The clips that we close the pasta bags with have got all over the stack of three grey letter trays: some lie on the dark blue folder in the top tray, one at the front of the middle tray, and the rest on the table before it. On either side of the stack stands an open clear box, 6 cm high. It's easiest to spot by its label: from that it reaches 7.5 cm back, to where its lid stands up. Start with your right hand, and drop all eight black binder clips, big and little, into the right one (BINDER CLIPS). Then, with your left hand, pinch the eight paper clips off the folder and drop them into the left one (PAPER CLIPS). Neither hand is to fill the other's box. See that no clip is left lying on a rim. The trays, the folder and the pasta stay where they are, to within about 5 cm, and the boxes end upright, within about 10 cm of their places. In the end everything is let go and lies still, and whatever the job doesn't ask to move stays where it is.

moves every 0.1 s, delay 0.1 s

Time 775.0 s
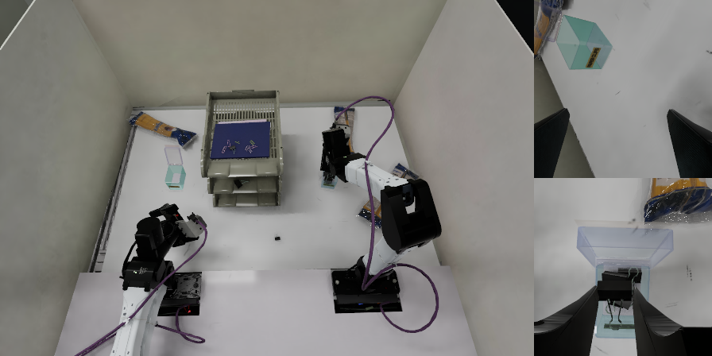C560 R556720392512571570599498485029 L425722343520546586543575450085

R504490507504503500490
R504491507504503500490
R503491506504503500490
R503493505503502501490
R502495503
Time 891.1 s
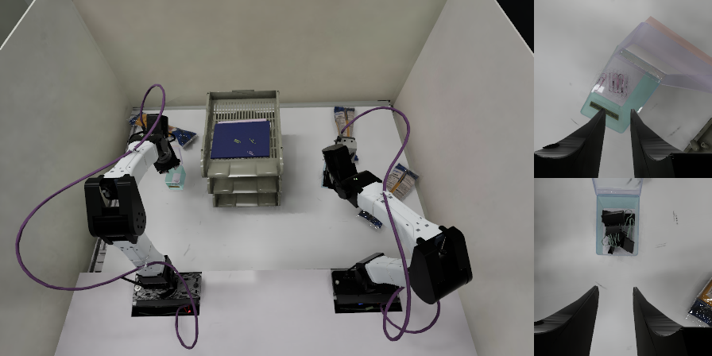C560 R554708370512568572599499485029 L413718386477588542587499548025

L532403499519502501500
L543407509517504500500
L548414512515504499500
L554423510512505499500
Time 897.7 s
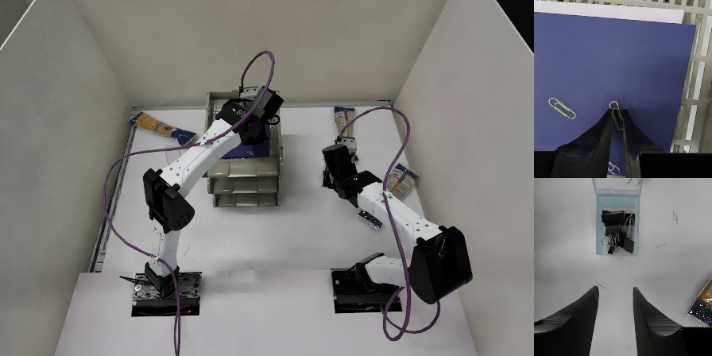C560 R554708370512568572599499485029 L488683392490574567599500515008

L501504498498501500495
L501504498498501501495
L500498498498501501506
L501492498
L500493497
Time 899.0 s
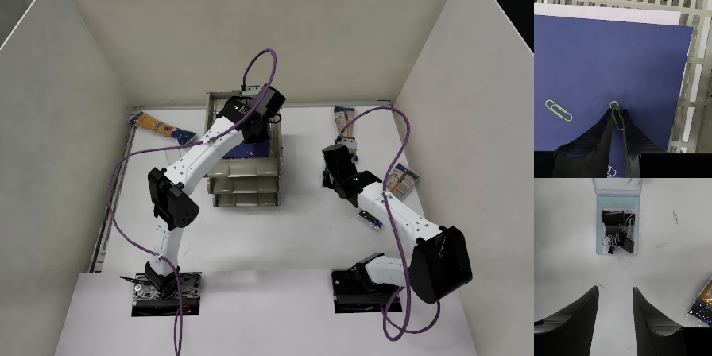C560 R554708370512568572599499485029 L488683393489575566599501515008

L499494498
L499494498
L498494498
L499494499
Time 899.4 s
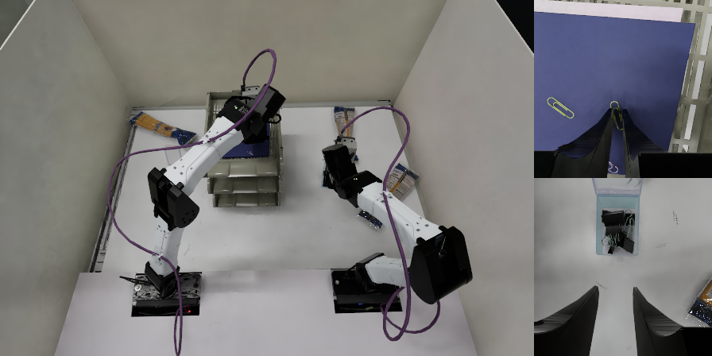C560 R554708370512568572599499485029 L488683392489575565599502515008

L499495500
L500495501
L500495501
L500495502
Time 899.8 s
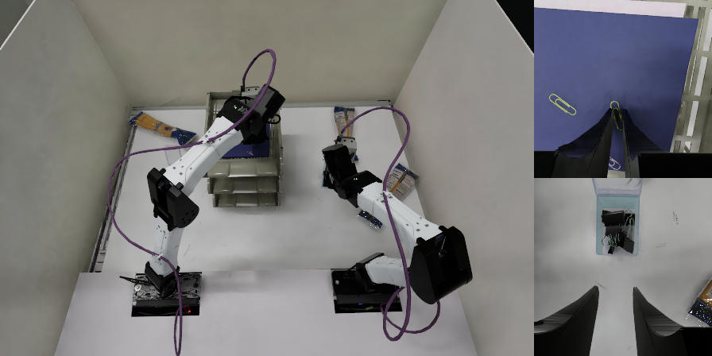C560 R554708370512568572599499485029 L488683392489576564599502514008

L501495502
L501496503
L501498503
L501499504
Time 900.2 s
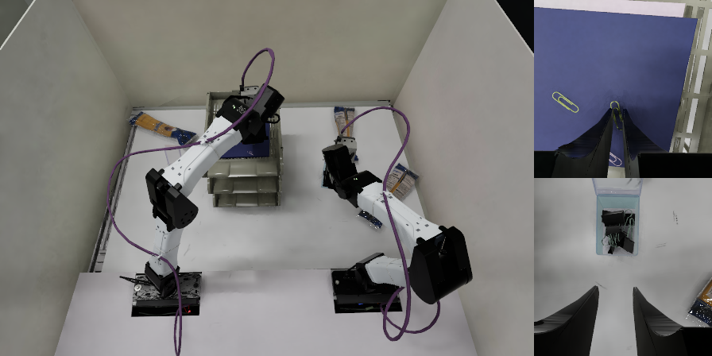C560 R554708370512568572599499485029 L487682391490576565599502514008

L501499503
L501499503
L501500503
L500500502
hold
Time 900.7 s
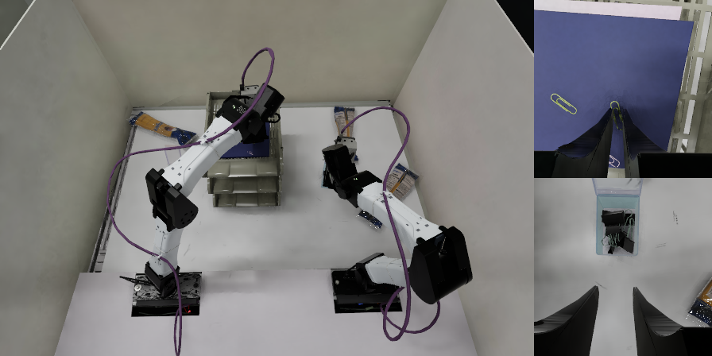C560 R554708370512568572599499485029 L488682392490575565599501514008

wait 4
L499495500501499499500
L499492500502499499500
L500483500504499497500
L500476501505499495500
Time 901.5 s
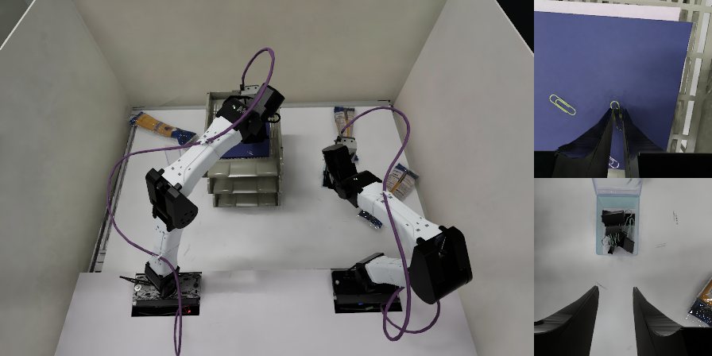C560 R554708370512568572599499485029 L488682392490575566599500514008

L498467502507499494500
L496460503509500492500
L476451503510498491500
L455444505510497490500
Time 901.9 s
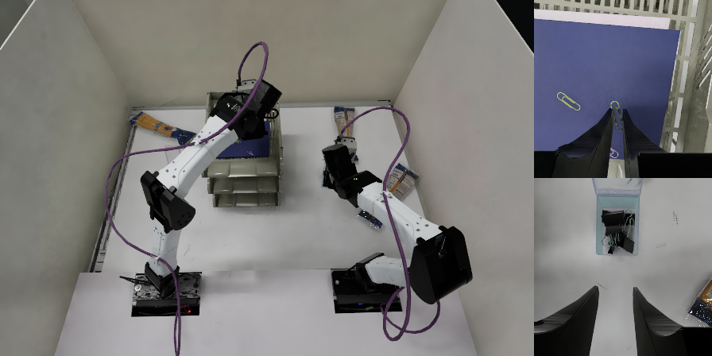C560 R554708370512568572599499485029 L487673392494571570599494514008

L431454505508494492500
L417470503504493494500
L417499498499493497500
L422517496496494498500
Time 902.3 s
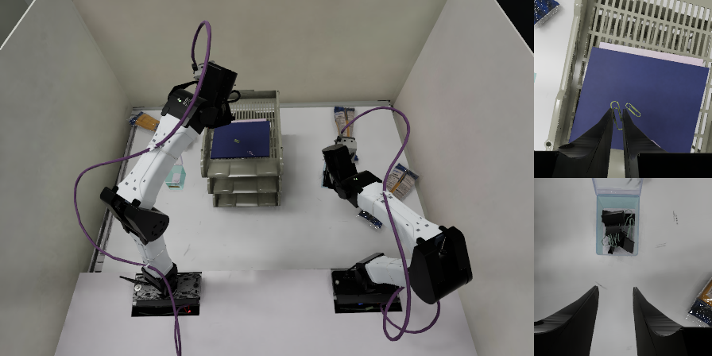C560 R554708370512568572599499485029 L463659392490565575596487524008

L431538495493495499500
L436548495493496499500
L444557496492496498500
L450562497492497498500
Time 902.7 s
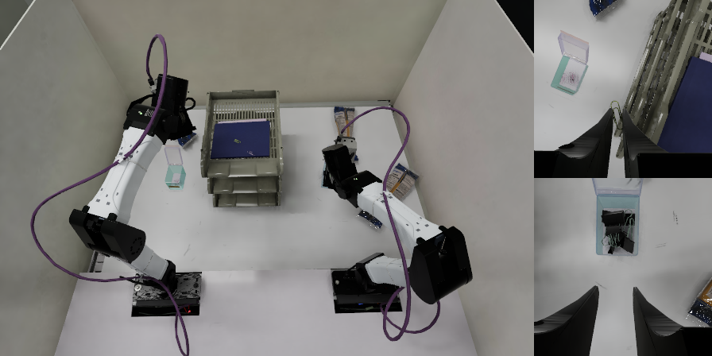C560 R554708370512568572599499485029 L435671387479571567592492537008

L458568499492498497500
L463574500491499496500
L472577504489500495500
L478577509489501494500
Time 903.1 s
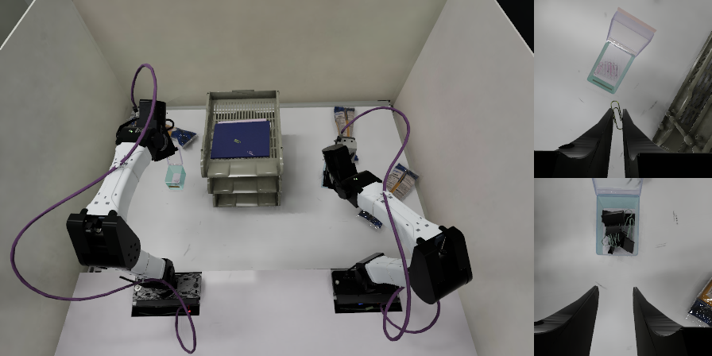C560 R554708370512568572599499485029 L416696381473580554589498546008

L489569516490503495500
L497565517489504495500
L503547516492504495500
L505533515495504495500
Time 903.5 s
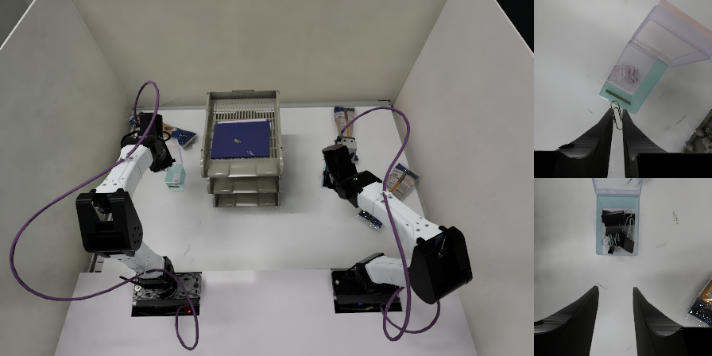C560 R554708370512568572599499485029 L411713383475586545589502546008

L504523511496503496500
L504519509497502496500
L504516507497502496500
L504513506498501496500
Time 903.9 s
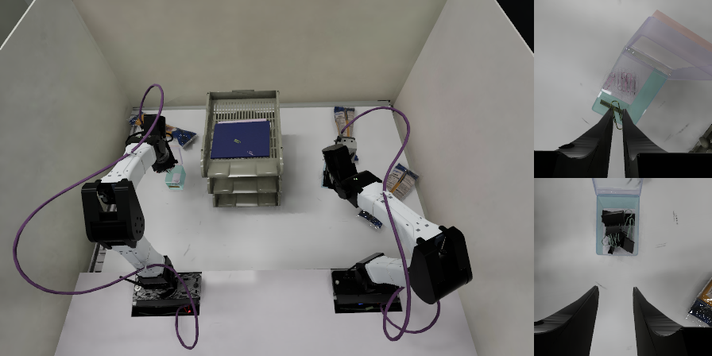C560 R554708370512568572599499485029 L412718385476587543589502545008

L504511506498501496500
L504510505498501496500
L504511504498501496500
L504511504497501497500
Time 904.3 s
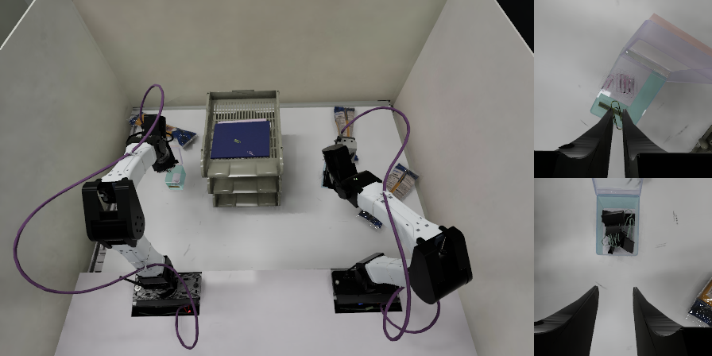C560 R554708370512568572599499485029 L412719386477587543590502544007

L503509504498501497500
L502504504
L501498504
L500495504
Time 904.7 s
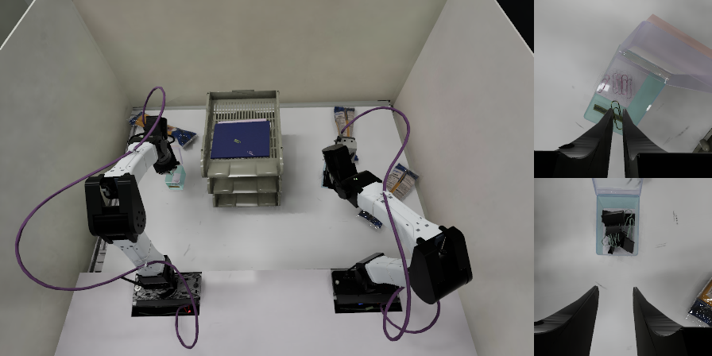C560 R554708370512568572599499485029 L413722386480589540590501544007

L500496502
hold
hold
hold
L500499500500500501514
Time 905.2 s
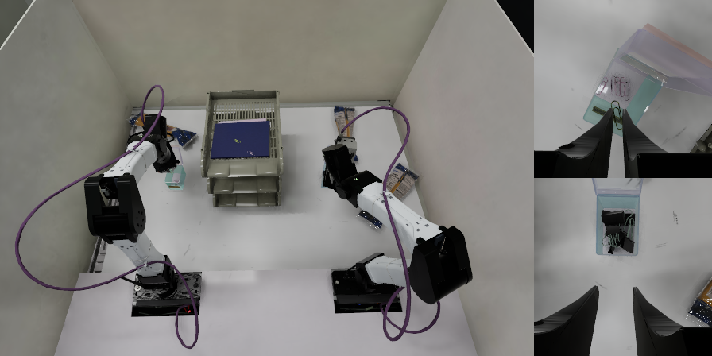C560 R554708370512568572599499485029 L413721387480589541590500544007

L500499500500500500511
L500499500500500500508
hold
hold
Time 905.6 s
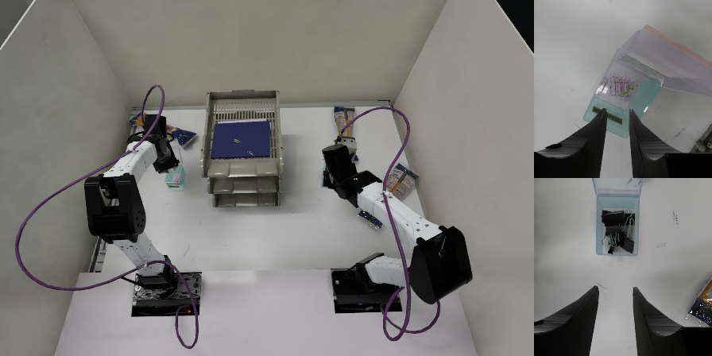C560 R554708370512568572599499485029 L413721387480589542590500544019

hold
L502491495501502500500
L503482491503504500500
L510459488508511500510
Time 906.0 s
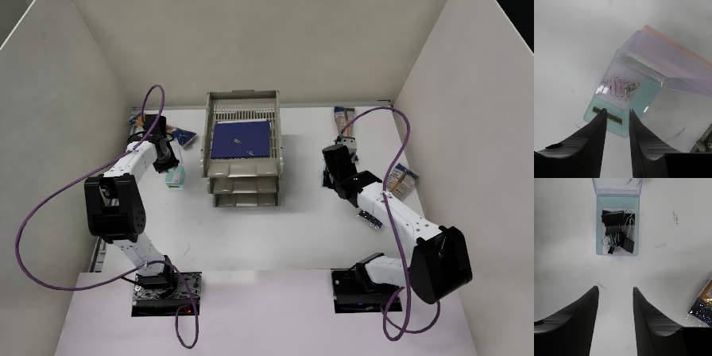C560 R554708370512568572599499485029 L412721387480589542590500543018

L517438484512518500510
L528425487514526501508
L536423491513532502500
L548426498512539503500
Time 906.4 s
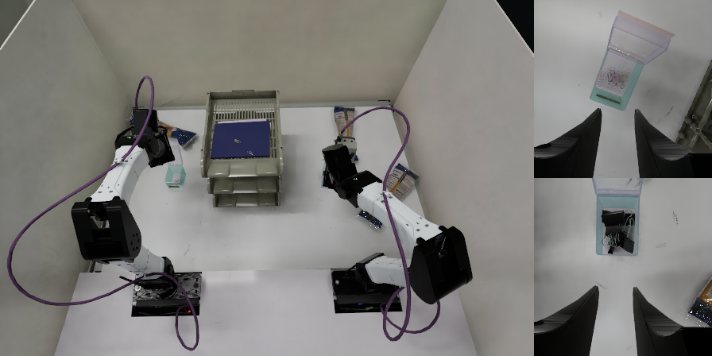C560 R554708370512568572599499485029 L416701385486580558596496529028

L554430502511543505500
L560436500509546506500
L564438498509549507500
L572448496508554508500
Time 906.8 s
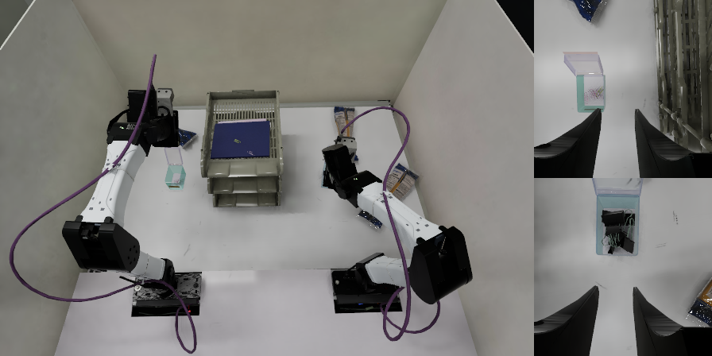C560 R554708370512568572599499485029 L431676388508569572599499489028

L579461494506558510500
L588487490502564511500
L593504485499567512500
L592524478496568510500
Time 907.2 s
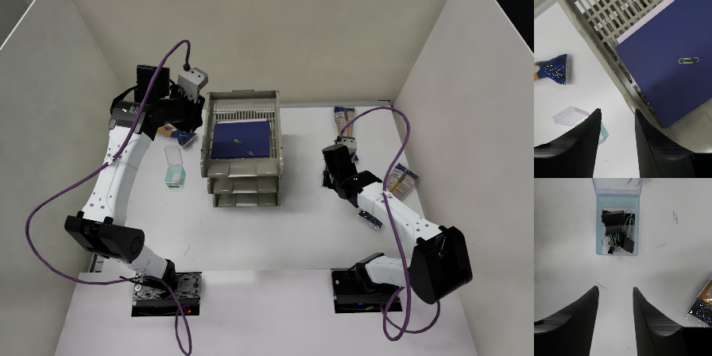C560 R554708370512568572599499485029 L454659389541563566579513440028

L589536473494567509500
L575545469491558506500
L563548468489549503500
L542541471489535501500
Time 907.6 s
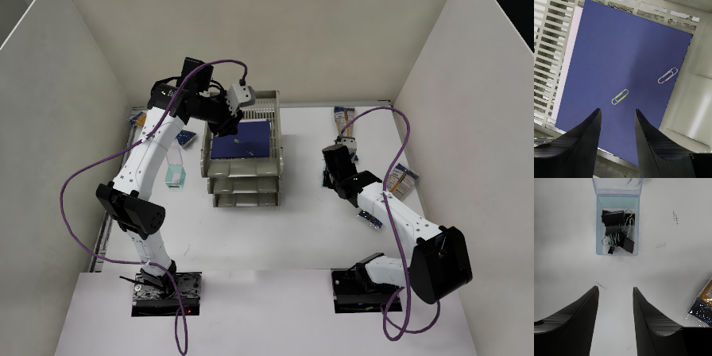C560 R554708370512568572599499485029 L482670385565571526523515404028

L527531475490524500500
L515521480492515499500
L510516484493510498500
L508513486494507498500
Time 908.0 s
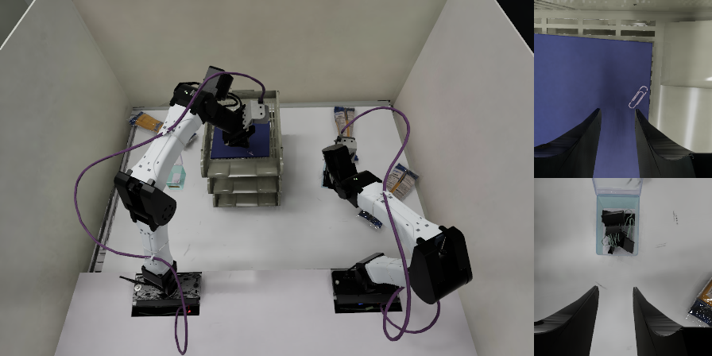C560 R554708370512568572599499485029 L487676381567573512507510401028

L507513487493505499500
L506512487493504499500
L506510488493504499500
L506510488493504499500
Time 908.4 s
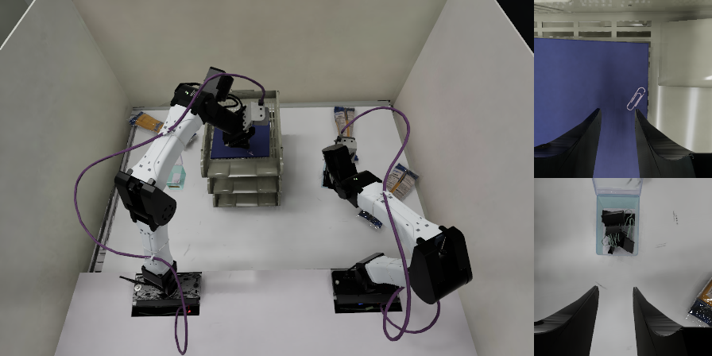C560 R554708370512568572599499485029 L487677381567573511505510401028

L506510488493503499500
L506510490494503499500
L504509492495502499500
L502506495496501500500
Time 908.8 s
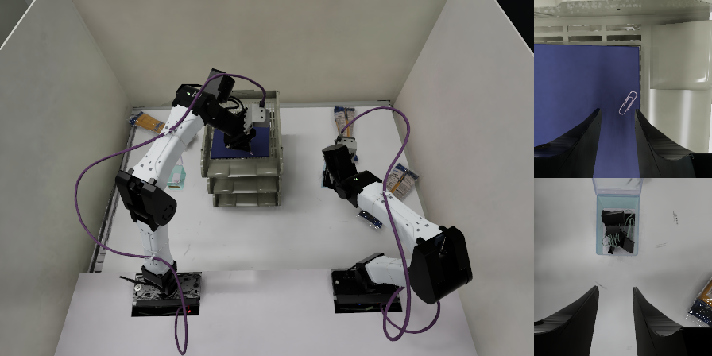C560 R554708370512568572599499485029 L488679378568573506502506400028

L500503498
hold
L500498501
L500497501
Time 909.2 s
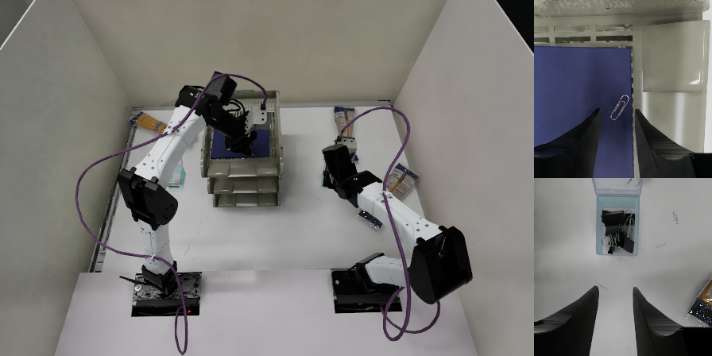C560 R554708370512568572599499485029 L488680378568573503501503400028

L500497502
L500497502
L500497502
L500497502
L500497501
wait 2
